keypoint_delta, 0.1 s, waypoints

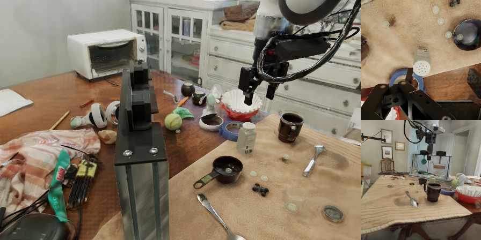R 219 291 603, 0 100 1, -88 1 -48, 76. Camera 500, 1 51 86, 100 -2 0

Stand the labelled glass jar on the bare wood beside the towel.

R500524524493499499504499505
